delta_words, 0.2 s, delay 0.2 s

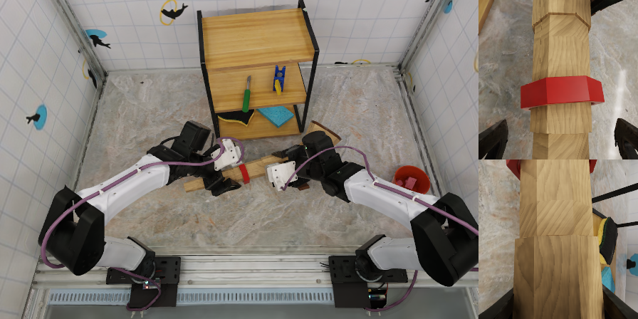R 77 830 454, -63 62 48, -17 -70 69, 54. L -50 822 418, 65 74 16, 27 -3 -96, 82. Camera 951, -3 87 49, 100 4 0

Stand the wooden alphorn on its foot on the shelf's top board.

R tipaway 0 close 13 L left 7 down 6 near 4 cw 1 tipleft 1 close 31
